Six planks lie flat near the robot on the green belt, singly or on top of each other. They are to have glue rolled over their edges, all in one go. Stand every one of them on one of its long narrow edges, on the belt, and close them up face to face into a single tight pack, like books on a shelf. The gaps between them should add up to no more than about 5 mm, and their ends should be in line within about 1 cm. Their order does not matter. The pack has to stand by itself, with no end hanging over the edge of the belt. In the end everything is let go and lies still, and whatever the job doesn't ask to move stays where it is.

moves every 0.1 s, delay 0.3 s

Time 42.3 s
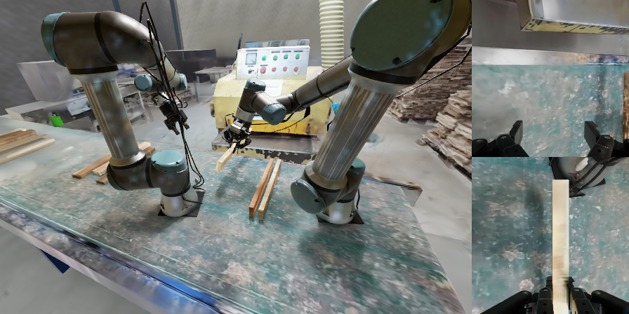C532 R494612440470594513413467536018 L422608489545587481580451465080

R538521429492498482490 L385533492508499521500
R529533445494499486490 L388531492508498520500
R521544459496499490490 L392530492507498519500
R514551474498500493490 L401528493507498518500
R508554485499500496490 L410525493506499516500
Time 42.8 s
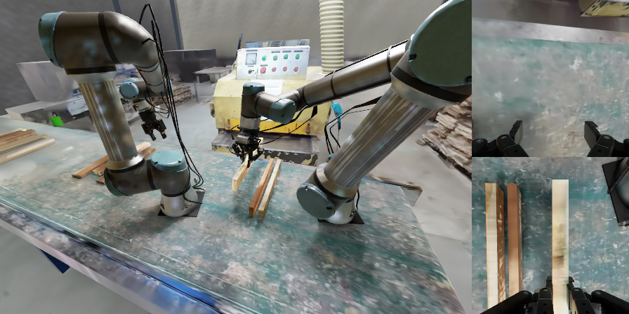C532 R509618414494600502407494536018 L384619488522597491590476463080

R505549492 L425522494505499514500
R503544496 L436519495504499511500
R502534498 L452514496503499509500
R502525498 L465511497502500506500
R501517499 L478507498501500504500
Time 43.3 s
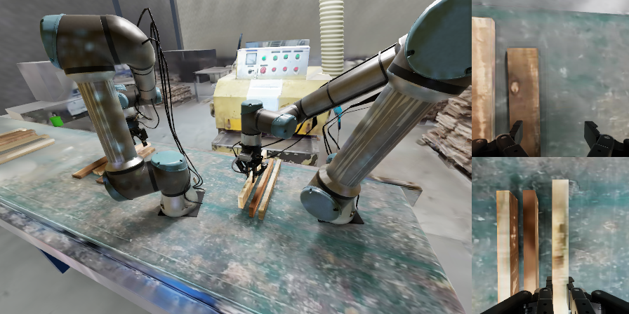C532 R512632408500600500407500536018 L357626486505600498593494464080

R501510499 L487504499
R501506499 L493503500
R501504499 L496502500
R501503499 L498501501
R501502499
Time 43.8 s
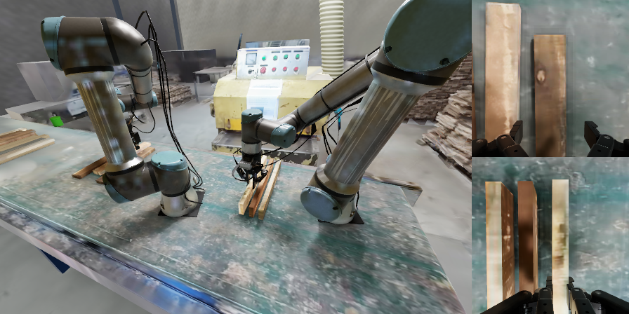C532 R512638408500600500407500536018 L348629485500600500593500464080

hold
hold
hold
hold
hold
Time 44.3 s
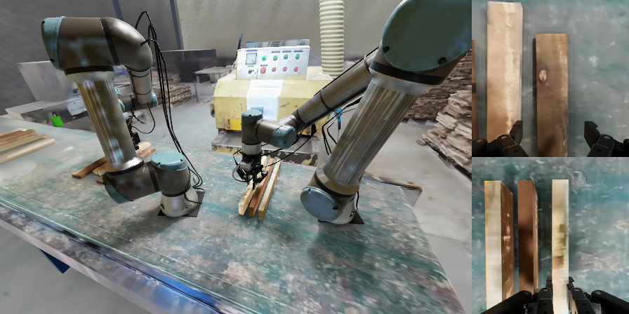C532 R513638408500600500407500536018 L348629485500600500593500464080

R500500500500500500514 L501507499
R500499500500500500506 L501514499500499500500
R500495500500500500506 L501528499
R500490500500500500506 L502540498500497500500
R500478500 L502544499
R499467501 L502543499
R499465501 L502535499
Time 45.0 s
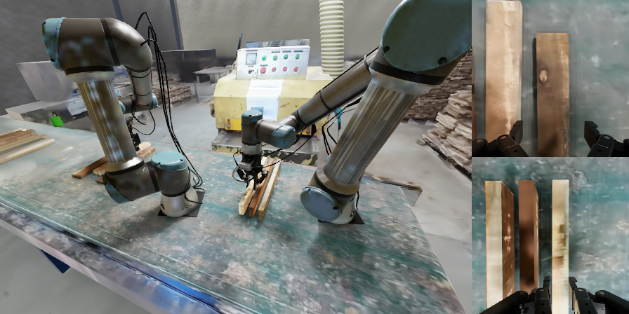C532 R513638408500600500407500536025 L348633485500600500594500465080

R499467501 L502527499
R499476501 L501518499
R500484501 L501511499
R500491501 L501506499
R500495501 L501504499
